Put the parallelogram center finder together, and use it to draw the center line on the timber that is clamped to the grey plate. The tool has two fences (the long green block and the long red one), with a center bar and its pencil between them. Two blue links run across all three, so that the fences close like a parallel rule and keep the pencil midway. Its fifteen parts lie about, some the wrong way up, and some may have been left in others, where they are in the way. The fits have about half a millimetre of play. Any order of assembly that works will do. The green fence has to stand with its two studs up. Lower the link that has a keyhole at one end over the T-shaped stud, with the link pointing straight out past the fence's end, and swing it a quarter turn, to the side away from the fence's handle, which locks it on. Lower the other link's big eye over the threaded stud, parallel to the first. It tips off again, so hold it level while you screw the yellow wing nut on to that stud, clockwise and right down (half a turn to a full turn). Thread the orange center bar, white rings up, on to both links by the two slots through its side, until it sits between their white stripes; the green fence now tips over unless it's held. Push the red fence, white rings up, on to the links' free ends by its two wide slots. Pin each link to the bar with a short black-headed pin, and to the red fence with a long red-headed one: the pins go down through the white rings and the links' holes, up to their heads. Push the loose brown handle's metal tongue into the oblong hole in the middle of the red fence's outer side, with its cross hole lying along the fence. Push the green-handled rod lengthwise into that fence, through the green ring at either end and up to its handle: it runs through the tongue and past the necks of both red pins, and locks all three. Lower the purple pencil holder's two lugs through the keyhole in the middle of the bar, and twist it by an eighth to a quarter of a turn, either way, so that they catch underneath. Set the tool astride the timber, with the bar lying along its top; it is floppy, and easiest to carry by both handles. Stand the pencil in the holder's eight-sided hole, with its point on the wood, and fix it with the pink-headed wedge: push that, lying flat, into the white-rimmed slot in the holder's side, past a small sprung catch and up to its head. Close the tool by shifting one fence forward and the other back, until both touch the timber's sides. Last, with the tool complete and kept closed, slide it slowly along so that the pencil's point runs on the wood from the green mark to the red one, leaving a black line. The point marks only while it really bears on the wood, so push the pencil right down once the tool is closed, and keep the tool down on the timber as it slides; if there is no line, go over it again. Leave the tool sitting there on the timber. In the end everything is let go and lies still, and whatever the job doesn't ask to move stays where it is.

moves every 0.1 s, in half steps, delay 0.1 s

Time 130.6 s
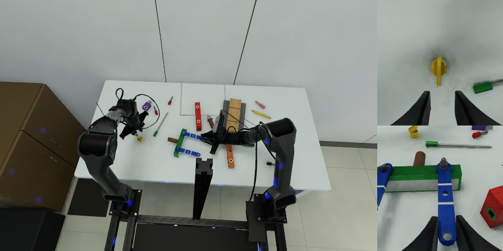C560 R515745367415547526529501596018 L439736368502600500563499578024

L494506502
L496506502
L498506502
L498506502
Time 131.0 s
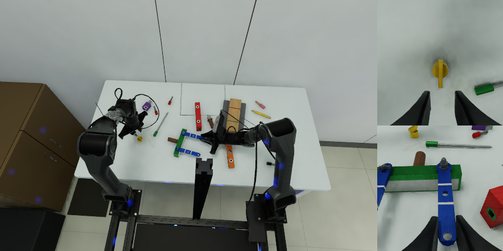C560 R515745367415547526529501596018 L438736368502600500564499577024

L498504500
hold
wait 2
L500520502
L498538502
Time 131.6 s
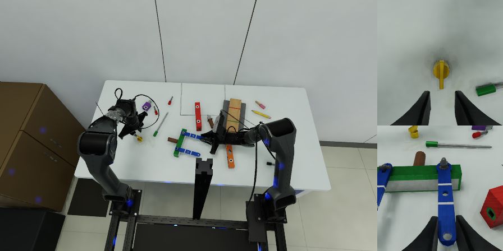C560 R515745367415547526529501596018 L438737368501600500564499577024

L498536502
L498538498
L500534498
L500532496
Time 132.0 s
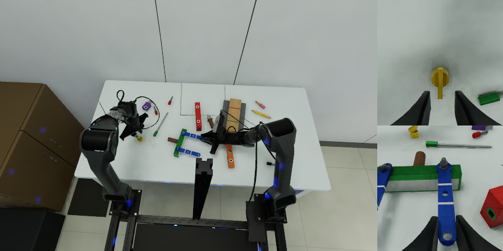C560 R515745367415547526529501596018 L438742369501600500564499577024

L500528496
L500526496
L500522496
L500522496
